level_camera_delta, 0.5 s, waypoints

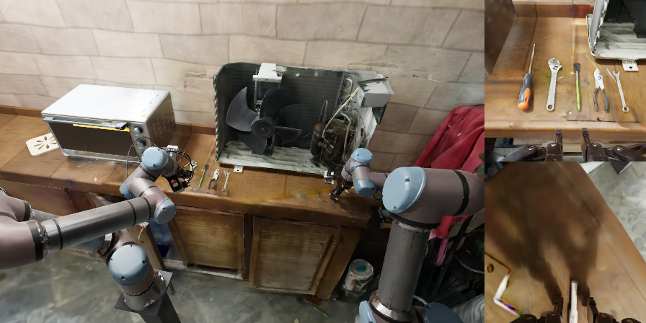R 455 1051 860, -12 99 13, -73 0 -68, 29. L -267 871 823, 8 85 52, 99 0 -15, 23. Camera 1069, 0 69 73, 100 0 0

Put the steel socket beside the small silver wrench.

R461435507502524500471 L500500500500500500499
